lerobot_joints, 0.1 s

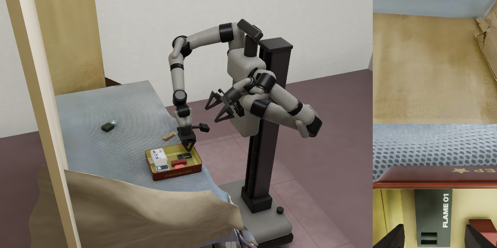R joints -76 15 -94 -93 -18 -12 -61, 316 74 62, -8 0 -100, 6 100 -1, 41. L joints 52 71 126 -141 5 -66 -67, 279 261 358, 79 0 -62, -3 100 -4, 89. Camera 829 1504 1233, -28 -78 -56, -94 33 0
{"right_j1.pos": -76.2, "right_j2.pos": 14.5, "right_j3.pos": -94.4, "right_j4.pos": -93.4, "right_j5.pos": -17.6, "right_j6.pos": -11.6, "right_j7.pos": -61.4, "right_grip.pos": 45, "left_j1.pos": 52.3, "left_j2.pos": 70.7, "left_j3.pos": 126.3, "left_j4.pos": -141.1, "left_j5.pos": 5.1, "left_j6.pos": -66.5, "left_j7.pos": -67.3, "left_grip.pos": 99}

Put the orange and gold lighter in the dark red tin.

{"right_j1.pos": -79.4, "right_j2.pos": 16.6, "right_j3.pos": -92.5, "right_j4.pos": -95.9, "right_j5.pos": -14.7, "right_j6.pos": -12.7, "right_j7.pos": -63.3, "right_grip.pos": 54, "left_j1.pos": 52.3, "left_j2.pos": 70.7, "left_j3.pos": 126.3, "left_j4.pos": -141.1, "left_j5.pos": 5.1, "left_j6.pos": -66.5, "left_j7.pos": -67.3, "left_grip.pos": 99}
